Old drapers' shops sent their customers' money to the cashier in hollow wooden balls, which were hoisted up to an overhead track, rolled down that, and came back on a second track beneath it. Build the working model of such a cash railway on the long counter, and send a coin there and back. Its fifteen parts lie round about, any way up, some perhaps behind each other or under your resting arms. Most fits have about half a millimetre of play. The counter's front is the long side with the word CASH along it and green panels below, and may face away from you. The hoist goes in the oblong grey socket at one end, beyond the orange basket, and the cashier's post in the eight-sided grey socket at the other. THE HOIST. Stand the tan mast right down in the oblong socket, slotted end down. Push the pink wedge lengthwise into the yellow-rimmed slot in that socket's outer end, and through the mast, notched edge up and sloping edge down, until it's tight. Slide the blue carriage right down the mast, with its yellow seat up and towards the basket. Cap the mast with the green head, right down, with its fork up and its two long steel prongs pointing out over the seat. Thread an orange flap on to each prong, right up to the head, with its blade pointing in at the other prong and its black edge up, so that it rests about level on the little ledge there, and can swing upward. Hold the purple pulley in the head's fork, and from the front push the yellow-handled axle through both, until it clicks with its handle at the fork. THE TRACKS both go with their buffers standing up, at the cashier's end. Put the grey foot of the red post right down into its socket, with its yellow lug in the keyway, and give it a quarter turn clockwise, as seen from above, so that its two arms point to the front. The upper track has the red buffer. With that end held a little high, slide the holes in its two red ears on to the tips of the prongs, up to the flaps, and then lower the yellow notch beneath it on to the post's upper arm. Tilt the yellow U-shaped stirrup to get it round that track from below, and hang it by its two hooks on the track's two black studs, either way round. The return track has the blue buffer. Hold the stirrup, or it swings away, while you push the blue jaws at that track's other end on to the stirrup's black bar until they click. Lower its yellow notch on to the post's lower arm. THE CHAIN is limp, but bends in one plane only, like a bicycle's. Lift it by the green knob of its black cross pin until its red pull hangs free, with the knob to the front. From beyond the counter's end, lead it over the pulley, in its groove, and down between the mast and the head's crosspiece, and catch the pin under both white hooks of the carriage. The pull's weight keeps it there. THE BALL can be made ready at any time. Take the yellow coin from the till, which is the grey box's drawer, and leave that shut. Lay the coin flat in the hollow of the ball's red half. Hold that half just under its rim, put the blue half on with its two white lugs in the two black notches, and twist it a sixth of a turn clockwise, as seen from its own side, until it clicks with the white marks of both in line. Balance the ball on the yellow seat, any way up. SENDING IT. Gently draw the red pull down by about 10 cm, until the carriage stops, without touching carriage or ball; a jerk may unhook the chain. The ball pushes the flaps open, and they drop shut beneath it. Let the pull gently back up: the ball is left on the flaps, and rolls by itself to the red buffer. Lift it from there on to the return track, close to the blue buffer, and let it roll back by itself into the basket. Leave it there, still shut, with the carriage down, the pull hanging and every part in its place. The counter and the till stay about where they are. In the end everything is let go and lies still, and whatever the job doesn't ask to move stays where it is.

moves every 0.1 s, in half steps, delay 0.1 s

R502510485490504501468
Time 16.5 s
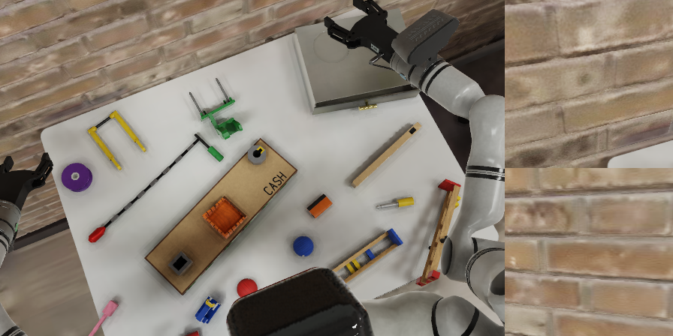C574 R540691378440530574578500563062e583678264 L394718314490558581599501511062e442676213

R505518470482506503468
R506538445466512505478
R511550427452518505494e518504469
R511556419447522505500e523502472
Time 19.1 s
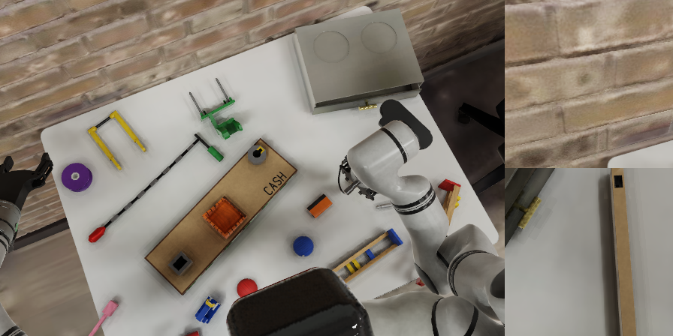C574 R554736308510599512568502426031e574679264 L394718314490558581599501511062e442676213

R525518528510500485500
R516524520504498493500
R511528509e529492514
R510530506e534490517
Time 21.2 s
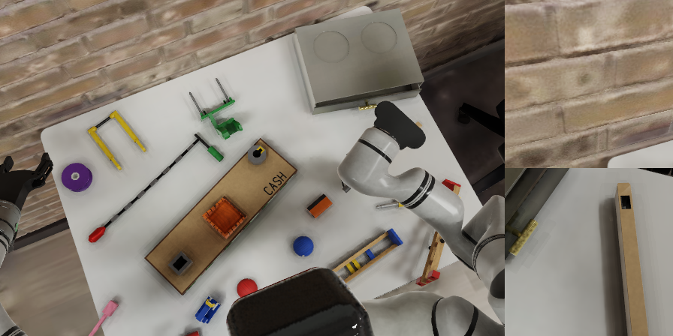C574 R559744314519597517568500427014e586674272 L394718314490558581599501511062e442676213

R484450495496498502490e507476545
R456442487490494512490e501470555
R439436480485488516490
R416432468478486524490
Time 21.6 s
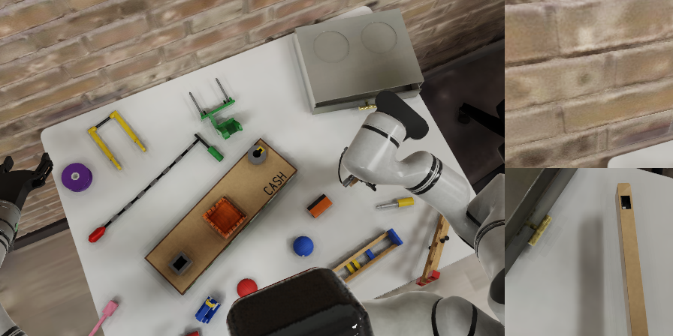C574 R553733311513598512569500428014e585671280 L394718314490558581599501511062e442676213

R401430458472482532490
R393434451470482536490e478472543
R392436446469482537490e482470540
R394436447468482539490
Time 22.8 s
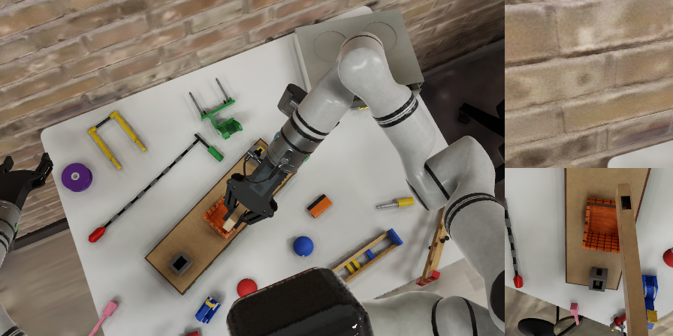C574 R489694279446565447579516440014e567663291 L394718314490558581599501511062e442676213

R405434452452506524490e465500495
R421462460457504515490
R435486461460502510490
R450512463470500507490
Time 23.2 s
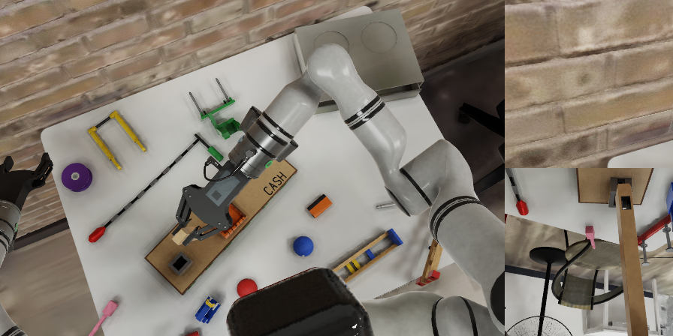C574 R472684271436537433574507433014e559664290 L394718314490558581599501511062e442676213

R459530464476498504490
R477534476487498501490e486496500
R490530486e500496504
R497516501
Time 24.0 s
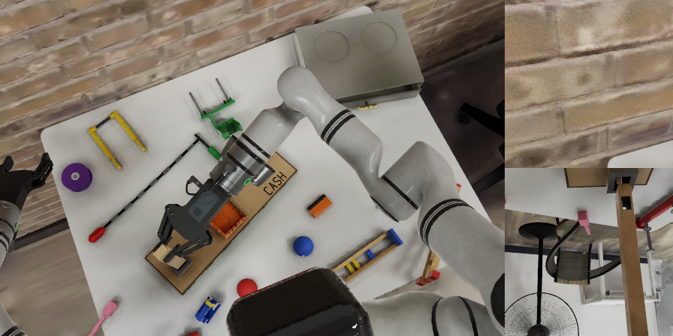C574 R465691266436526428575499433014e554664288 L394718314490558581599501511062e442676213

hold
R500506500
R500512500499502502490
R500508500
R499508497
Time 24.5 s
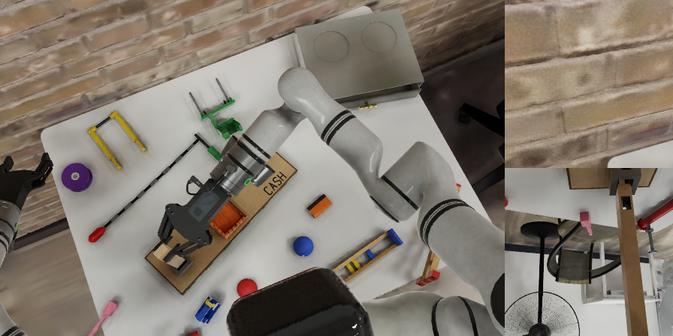C574 R465692266435526428574500433014e554664288 L394718314490558581599501511062e442676213

R499508497
R499512497e505494508
R499514497e505492510
R501514503
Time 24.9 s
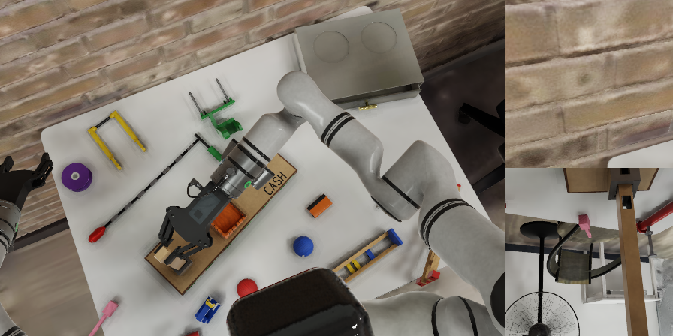C574 R465694265435525428574500433014e555664288 L394718314490558581599501511062e442676213

R499514502
R500512500
R500512500
R500516500
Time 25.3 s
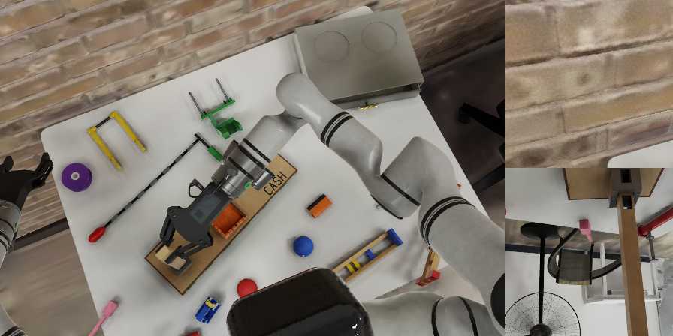C574 R465697266435525428574500433014e554663289 L394718314490558581599501511062e442676213

R498512499
R498512499
R498514499
R498510499
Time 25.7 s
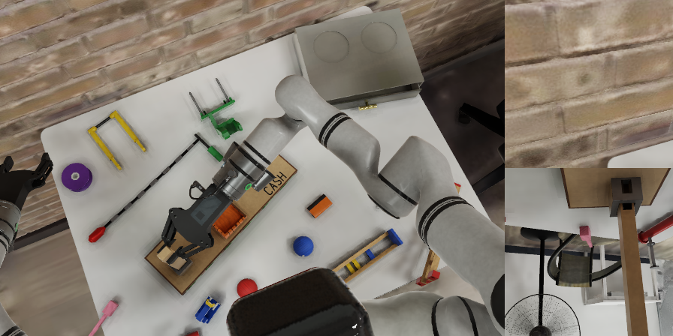C574 R465700266435525428574500433014e553662289 L394718314490558581599501511062e442676213

R498508499e502494508
R498508499e502492508
R499506502
R500508500
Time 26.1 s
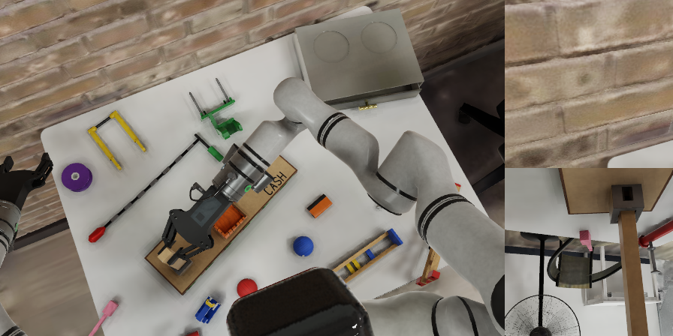C574 R465702266435525428574500433014e552661290 L394718314490558581599501511062e442676213

R500506500
hold
hold
hold
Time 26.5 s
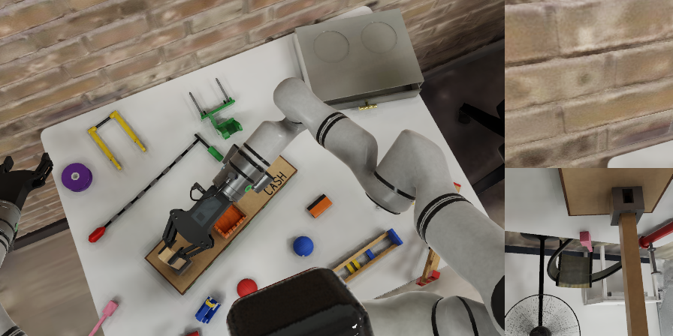C574 R465702266435525428574500433014e552660290 L394718314490558581599501511062e442676213

R500502500501500498514
R500502500501500498510
R500502500500500500508
hold
hold
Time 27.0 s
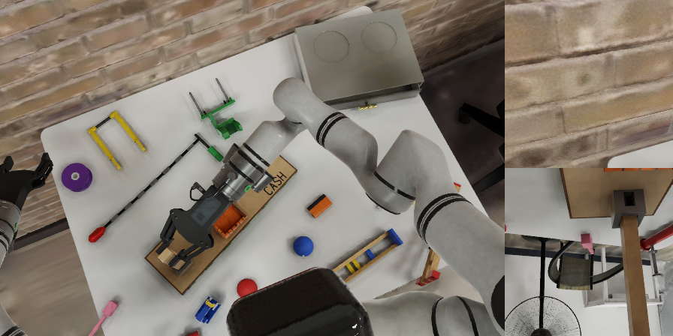C574 R465703266435526429574500433023e552660290 L394718314490558581599501511062e442676213

R500496496
R506482502 L504502493495506508470
R512470510 L509504489491512518470
R520460520 L515510476482524536480
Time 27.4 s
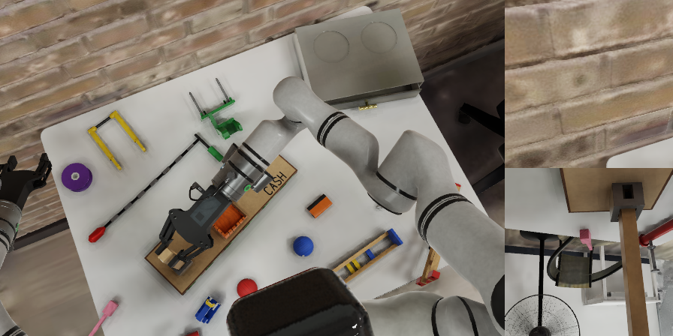C574 R465700266435525428574500433023e553661291 L395718313490560580600505508044e442676212

R523454524 L520514465474534548500
R524452525 L522514462470542552500e475494465
R523450527 L517512461470544552500e466488467
R523468527503502499500 L510508459470544552500
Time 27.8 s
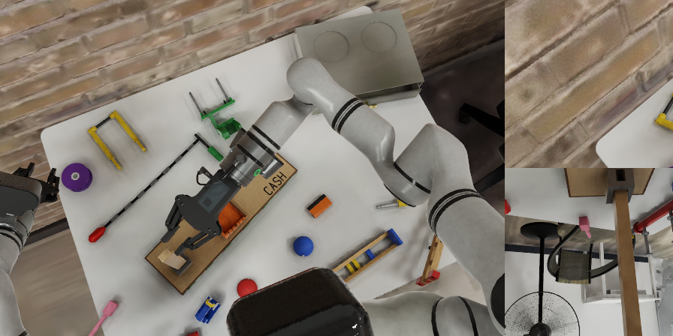C574 R470689271435525428574500433023e560660293 L401720307489571570588540473032e439675207

R526486526506504499500 L513508461469546549500
R544504542513512491500 L516506463468548546500
R561514560521518485500 L514506464467550545500
R576524574528524482500e604492504 L514504466466552542500
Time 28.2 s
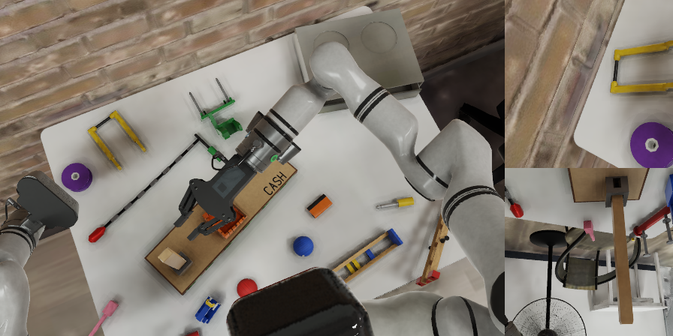C574 R476687277433532433571502429023e568660295 L406722300487580558559554440032e434672205

R579526576529524480500 L513502468468554539500
R563520561521518485500 L513502468469556537500
R543514541514512490500 L516504467469556535500
R519506519505506496500 L521504471467558529500
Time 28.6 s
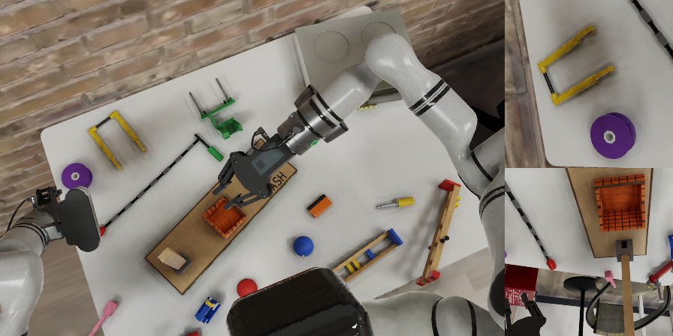C574 R489691289429550450561507421023e584658295 L410724293484588544513546412032e427667207

R507502507 L521502471467560526500
L519502470468560525500
L520504468467560522500
L520504472469558518500
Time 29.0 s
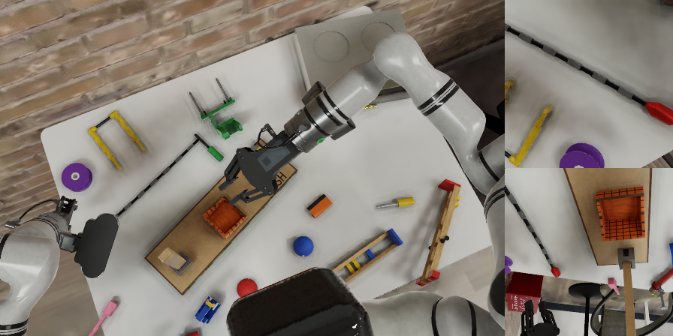C574 R491692291429551452560508420023e587657295 L415725286483594529465522409032e421660212

L519504474471554515500
L519506474471552512500
L518506476470550510500
L518504476472550506500
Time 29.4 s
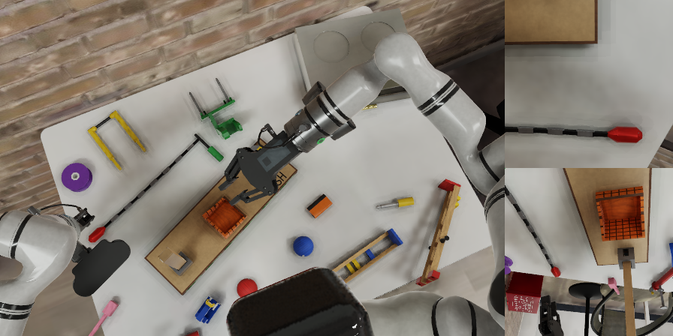C574 R491692291429551452560508420023e587657295 L419727281481597515430498429032e418655218

L518506476472550506500
L518508471471554505500
L523508472468558501500
L523510467468560499500
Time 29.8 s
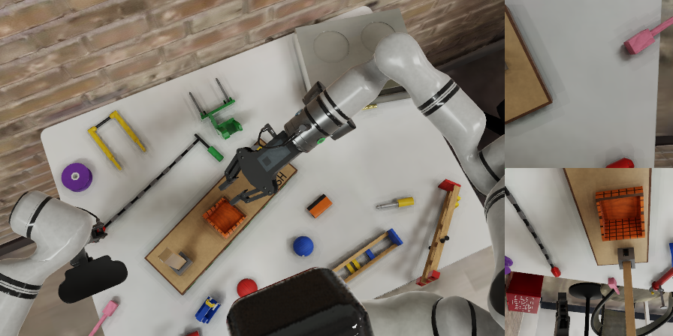C574 R491692291429551452560508420023e587657295 L422729275481598502408482464032e418650225

L525512468466562497500
L527516465464562494500
L530518467464564489500
L528522463465562487500
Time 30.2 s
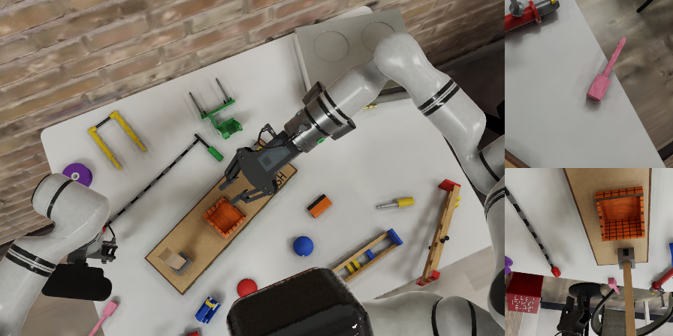C574 R491692291429551452560508420023e587657295 L426732267480597486403482515032e420648232

L529526462466558486500
L524522470475542487500
L517516480485528490500
L509510489493512496500
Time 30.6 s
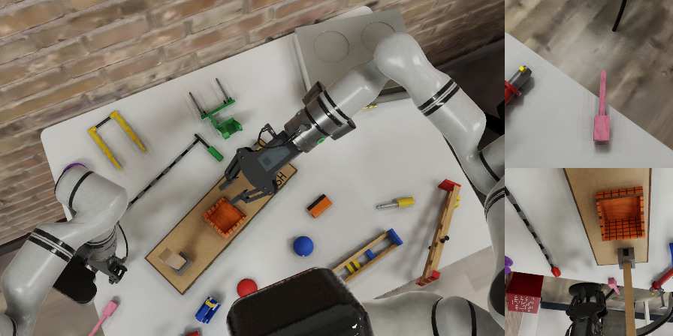C574 R491692291429551452560508420023e587657295 L430736261480594473414497551032e424648237

L507504497
L504500500
hold
L503500499
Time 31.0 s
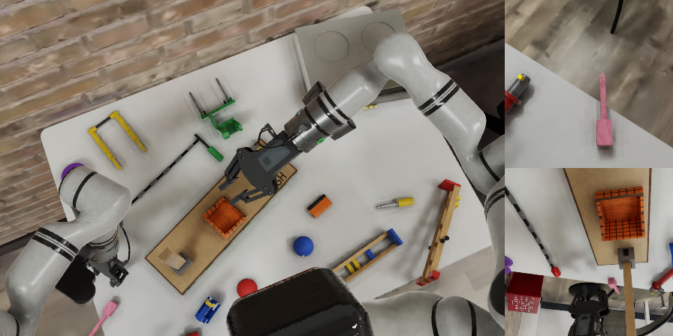C574 R491692291429551452560508420023e587657295 L431737260481594472416499554032e424649237

hold
L504500498
L504500498
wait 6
L503502483495500504500
L506504464490500508500
L508506446484500511500
L507508436480500516500
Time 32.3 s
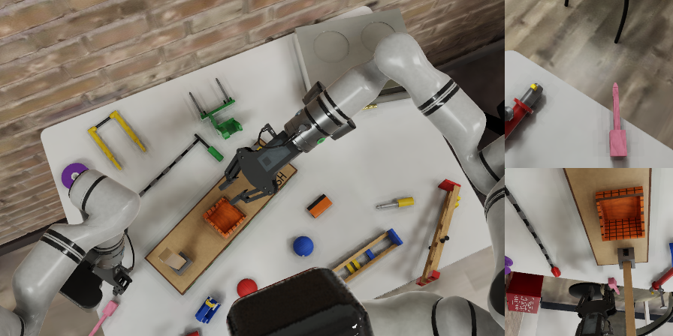C574 R491692291429551452560508420023e587657295 L432737254478592467415499553032e426650237

L502516452485502512500
L498524470492502505500
L488528481
L490528486
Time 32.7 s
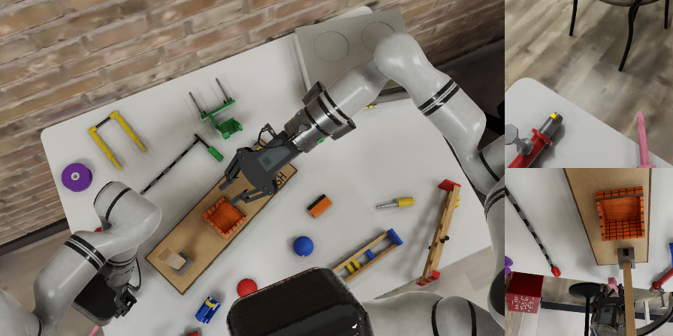C574 R491692291429551452560508420023e587657295 L433741245473587458416499553032e428654237

L490520494
L492512497
L494506501501502503468
L494504501501502503468
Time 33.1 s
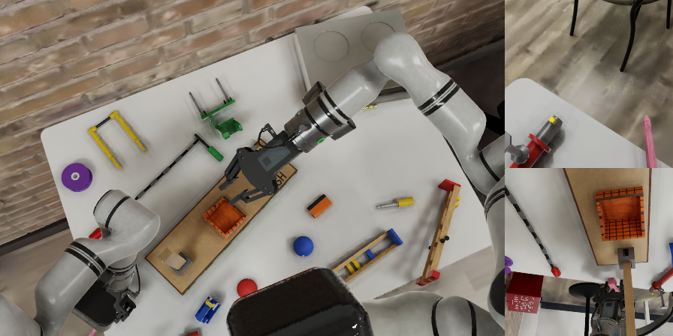C574 R491692291429551452560508420023e587657295 L432744243472587458415499553026e428655236

L495502504502500501481
L494500506502500501485
L495500504502500501485
L495500504502500501485
L495500504
L495500504
L495500504
L496500502
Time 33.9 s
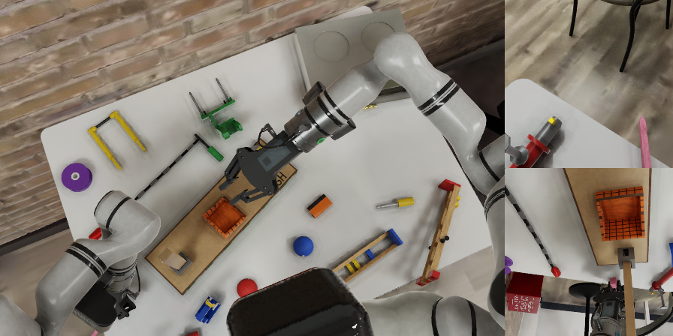C574 R491692291429551452560508420023e587657295 L432745243472587458416499554015e428655236

L499502502
L499502502
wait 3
L500484500
L500468500
L502460497503492499490
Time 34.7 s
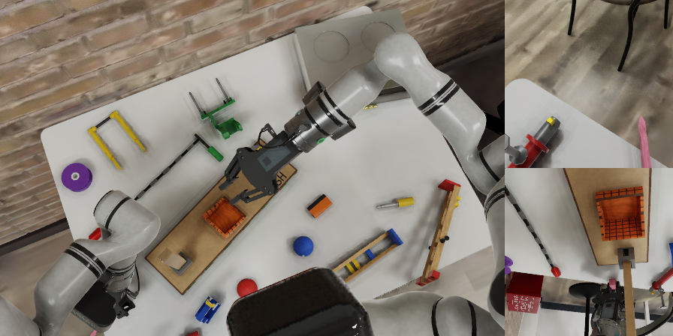C574 R491692291429551452560508420023e587657295 L432743243472587459416498554015e428655235

L507460493504484500490
L516470486510466499490
L526482486515448498490
L526482486518438497490
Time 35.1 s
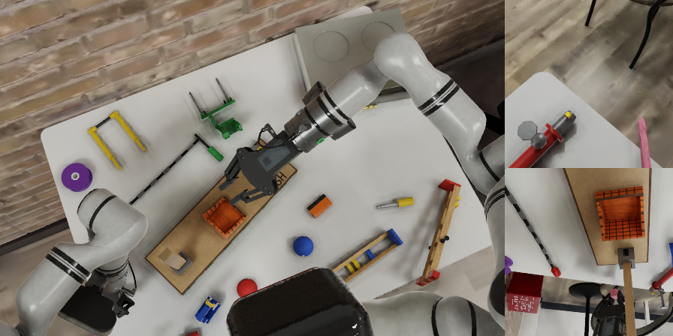C574 R491692291429551452560508420023e587657295 L434736243479590461407494536015e423653231

L526480488520432498490
L522478488517430499490
L521478490515430498490e473492442
L519480493514430497490e475492442
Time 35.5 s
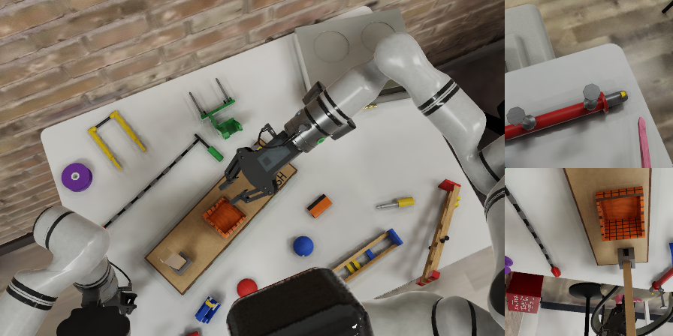C574 R491692291429551452560508420023e587657295 L440732242497595469401493485016e418654220

L515482498514430497490
L513488499512428496490
L513490499510428495490
L512494500509428494490
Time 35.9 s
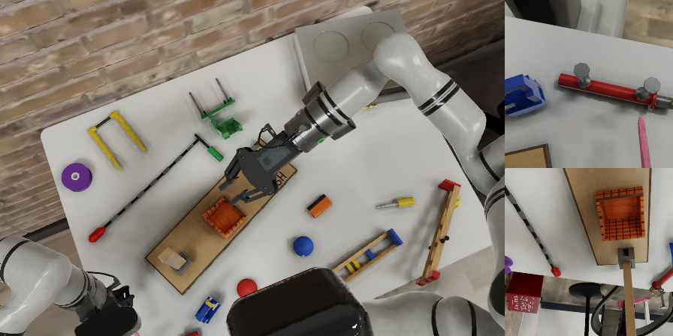C574 R491692291429551452560508420023e587657295 L442729243512598483423498436016e416654208

L513498501509430494490
L513502501508428491490
L510508504506428490490
L510514504505428489490
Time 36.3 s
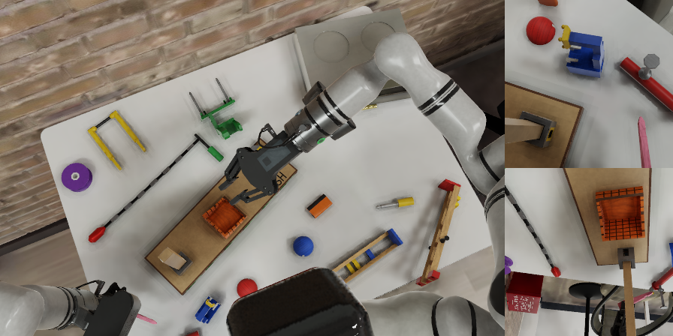C574 R491692291429551452560508420023e587657295 L444728245522598499467506406015e418658195

L513516506506430487490
L516520508506430483490
L518524509506428480490
L522524507503428476490
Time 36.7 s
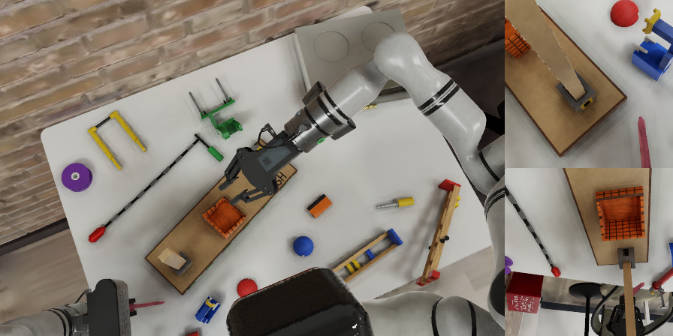C574 R491692291429551452560508420023e587657295 L446731247528595516520511403015e427664182

L523524508503430473490
L525522509501436472490
L525520509501440472490
L523520512502462482490
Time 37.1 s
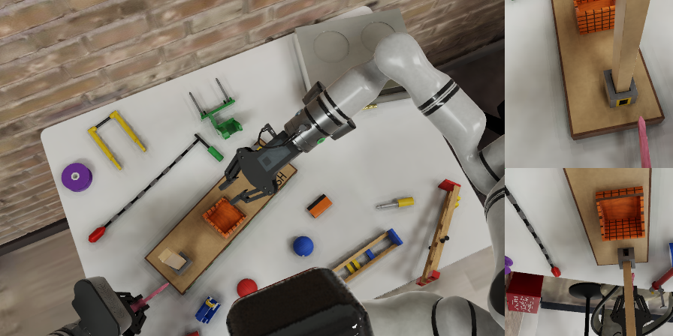C574 R491692291429551452560508420023e587657295 L450736249533589533565504424015e441669173

L522522514501482491490
L514512511500494496490
L505504503
hold
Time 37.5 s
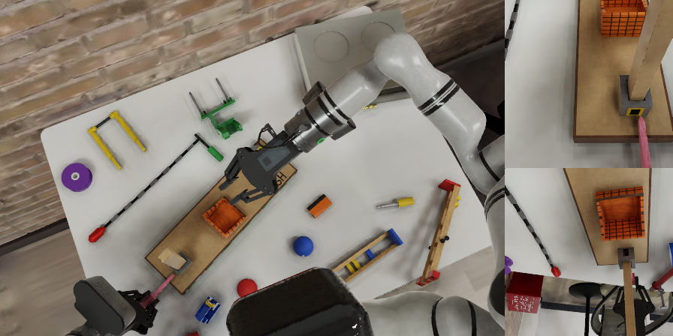C574 R491692291429551452560508420023e587657295 L453739250533587537575500433016e448671172

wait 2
L500500504
L497502508
L501500510
L502500511503500499490
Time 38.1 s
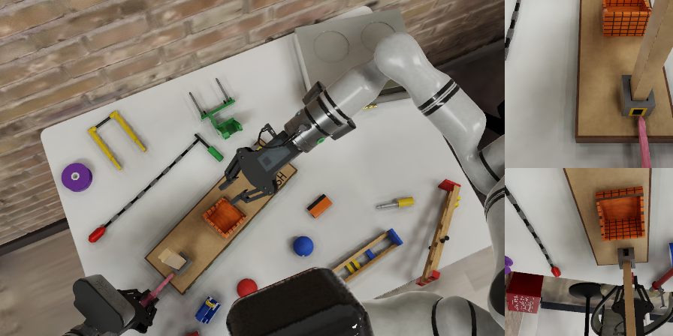C574 R491692291429551452560508420023e587657295 L453739251534586537575500434016e447672172

L507500511
L510500511
L509500508
L509500508
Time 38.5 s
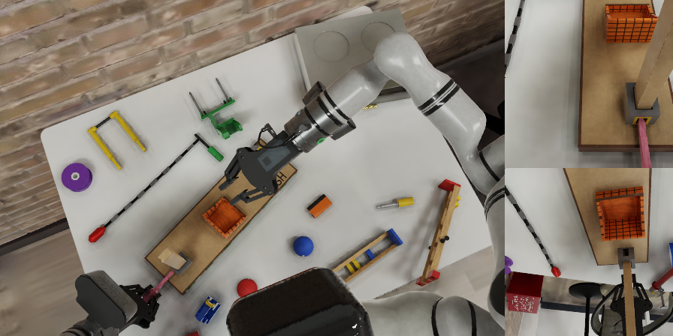C574 R491692291429551452560508420023e587657295 L454739253534586538575500434016e448672174

L510500511
L510498511
L510498511
L510498511
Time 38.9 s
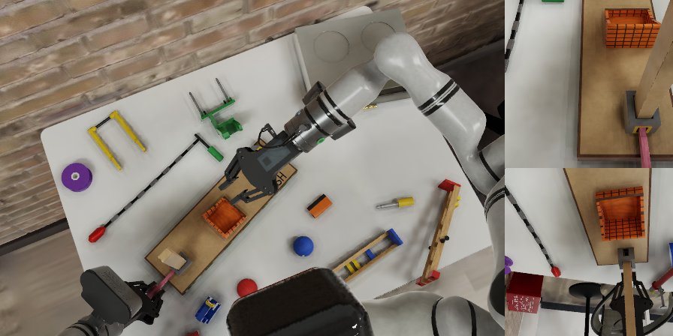C574 R491692291429551452560508420023e587657295 L455739255534586538575500434016e448673175

L508498510
L508500510
L510500511
L510498511
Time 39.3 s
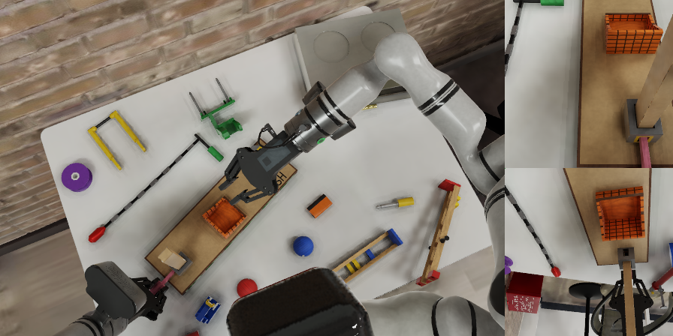C574 R491692291429551452560508420023e587657295 L457739257534586538575500434016e449674176

L510498511
L510498511
L508498510e488498504
L506498506e487496501
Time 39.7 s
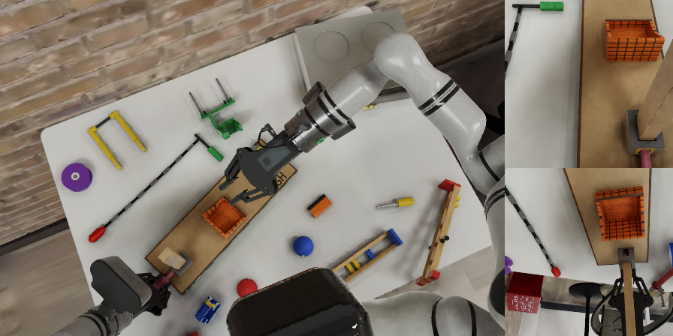C574 R491692291429551452560508420023e587657295 L459739259534586538575500434016e449674178

hold
hold
hold
L502498504
L506500506
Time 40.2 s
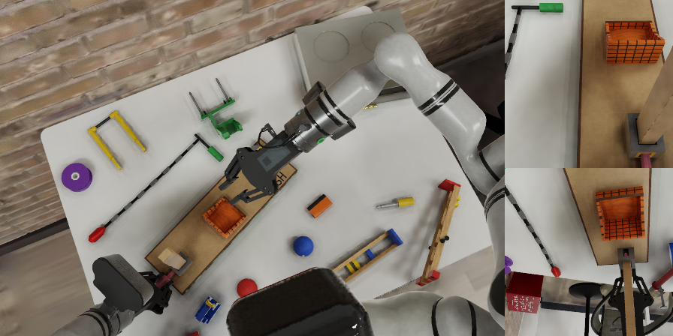C574 R491692291429551452560508420023e587657295 L459739259534586538575500434016e448674178

L507500507
L508500510
L508498510
L508498510
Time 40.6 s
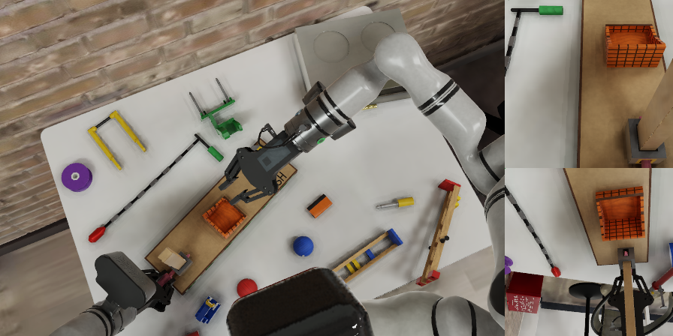C574 R491692291429551452560508420023e587657295 L460739260534586538575500434016e448674179

L507500507
L507500507e488498504
L506500506e486496503
L504500505
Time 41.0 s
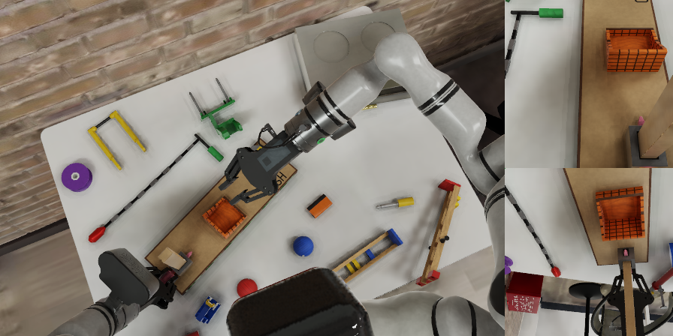C574 R491692291429551452560508420023e587657295 L461739262533586538575500434016e447675179

L504500505
L504500505
L504500505
L504500505
L504500505
L504500505
L504500505501500498514
L504500505501500498510
L504500505501500498508
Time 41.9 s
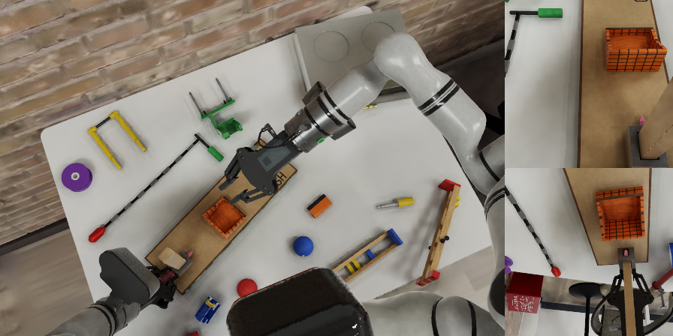C574 R491692291429551452560508420023e587657295 L461739262533586538575501434021e446674179

L506500499
L506500499
L506498499
R497506486501498498522 L498484492
R493512474502496497522 L491472485
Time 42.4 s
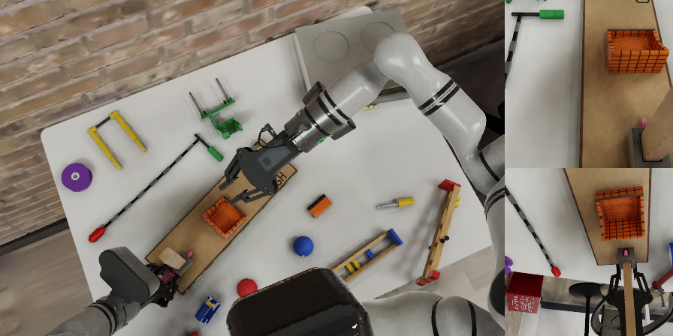C574 R491692291429551452560508420026e586658295 L461738262534586539575501434025e446674179

R487528442504490493515 L483460478499500502500
R480540419506486490500 L484450473
R478548401507484488500 L490438482
R474550399509482489500 L498432489
